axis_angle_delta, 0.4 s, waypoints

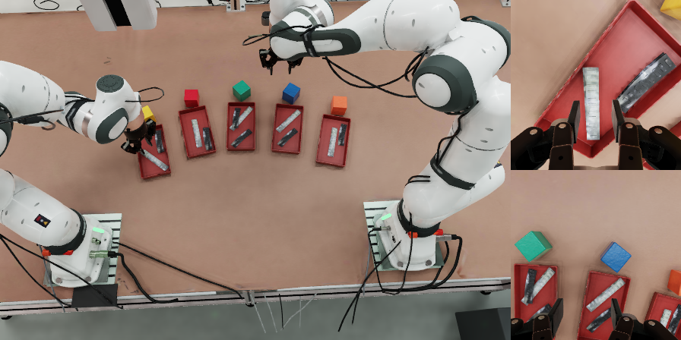R 482 -145 207, 0 0 -100, 0 -100 0, 57. L 300 328 61, -3 0 -100, 76 -65 -2, 36. Camera -308 -25 1214, 40 -2 -92, -5 -100 0

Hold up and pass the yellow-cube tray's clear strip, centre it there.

right position: 0.7 0.7 -0.8; rotation: 0.30 -0.33 -0.90 0.7; gripper: 5.8
left position: -0.4 0.6 1.0; rotation: 0.67 -0.60 0.43 1.1; gripper: 3.6
